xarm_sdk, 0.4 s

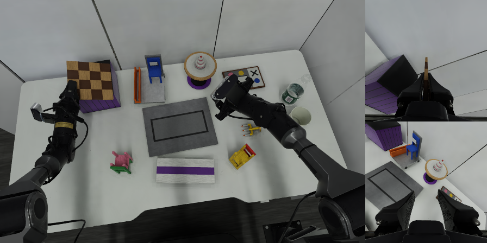R 458 -156 177, 67 31 -68, 63 -72 29, 53. L 529 314 200, 100 -9 -1, -2 -41 91, 8. Camera 109 12 860, 36 -4 -93, -12 -99 0
right.set_servo_cartesian([458.0, -156.0, 177.2, 157.0, -42.6, 57.4])
right.set_gripper_position(456)
left.set_servo_cartesian([529.2, 314.4, 200.0, 90.8, -24.3, 84.7])
left.set_gripper_position(67)

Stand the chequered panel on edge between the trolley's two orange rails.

right.set_servo_cartesian([458.1, -156.2, 177.3, 157.0, -42.6, 57.4])
right.set_gripper_position(454)
left.set_servo_cartesian([542.3, 262.6, 199.0, 93.8, -44.4, 83.5])
left.set_gripper_position(0)
